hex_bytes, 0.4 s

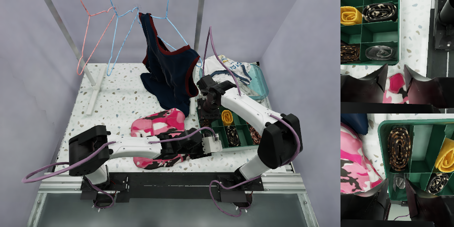R 175 738 373, -2 98 20, 100 0 9, 38. L 154 748 238, 80 57 18, 11 16 -98, 37. Camera 854, 0 87 48, 100 0 0

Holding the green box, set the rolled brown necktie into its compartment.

80480480380080080091B7F77FD7F98158067F597F
